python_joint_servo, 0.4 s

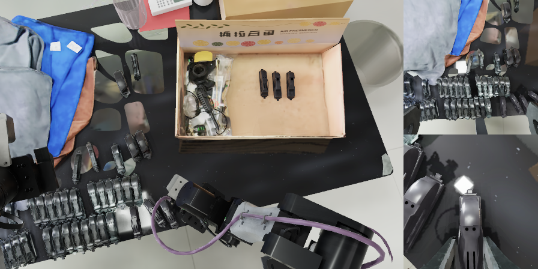R joints 51 101 27 14 2 4, 203 14 24, 34 36 -87, 73 -69 0, 23. L joints 13 75 92 -78 6 11, 282 275 364, 48 -1 -88, 1 -100 1, 90. Camera 96 5 1005, 27 -6 -96, -21 -98 0
right.servo_j([0.895, 1.769, 0.476, 0.240, 0.038, 0.068])
right.gripper.move(0.023)
left.servo_j([0.223, 1.316, 1.600, -1.365, 0.113, 0.186])
left.gripper.move(0.090)

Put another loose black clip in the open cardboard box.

right.servo_j([0.889, 1.750, 0.475, 0.210, 0.032, 0.057])
right.gripper.move(0.012)
